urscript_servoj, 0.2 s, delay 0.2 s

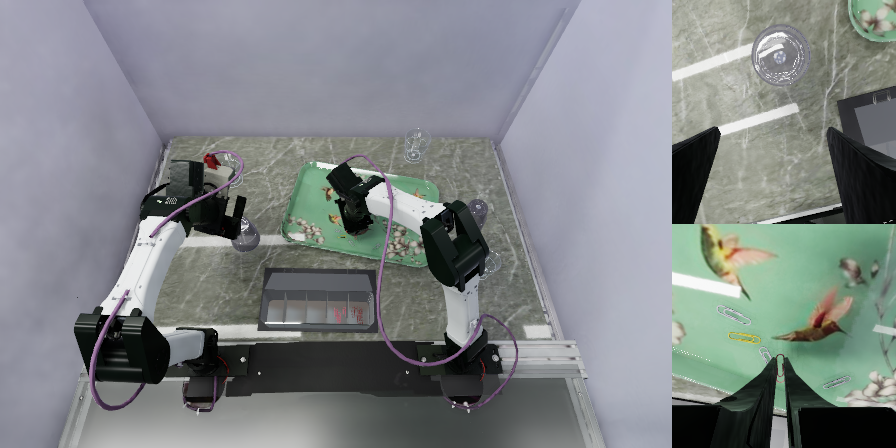R joints 37 116 87 -42 9 21, 348 -58 42, 35 7 -94, 26 -97 2, 5. L joints -4 71 63 -48 8 12, 290 276 168, 54 -16 -83, -29 -96 -1, 86. Camera -178 6 948, 52 -1 -86, -1 -100 1
servoj([0.6412, 2.0239, 1.5197, -0.7314, 0.1542, 0.3612]) # right
rq_move(239) # right
servoj([-0.0648, 1.2355, 1.0961, -0.8388, 0.1383, 0.2058]) # left
rq_move(0) # left

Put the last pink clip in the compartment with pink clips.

servoj([0.6440, 1.9850, 1.5354, -0.7419, 0.1559, 0.3640]) # right
rq_move(254) # right
